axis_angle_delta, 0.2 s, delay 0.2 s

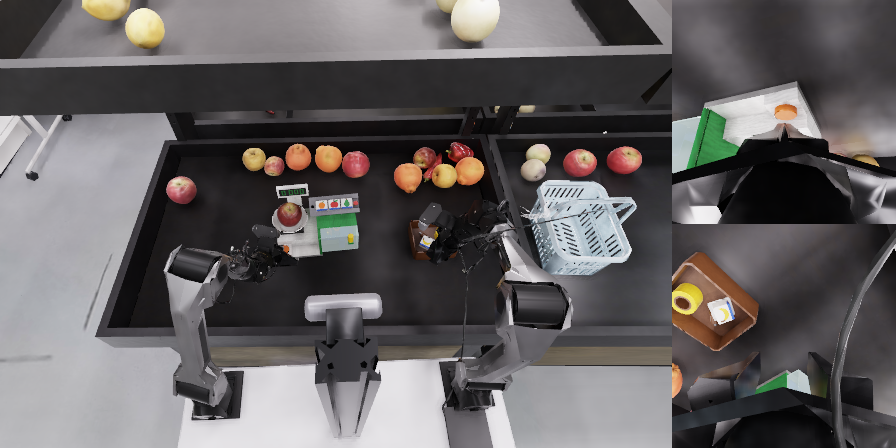R 321 -260 205, 20 26 -94, -78 62 1, 43. L 405 169 72, 65 -21 -73, 30 95 -2, 0. Camera -160 -4 1084, 54 0 -84, -3 -100 -2

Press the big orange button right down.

right position: 0.0 0.0 0.0; gripper: 4.4
left position: 1.8 -0.6 -1.8; rotation: 0.55 -0.80 0.24 0.1
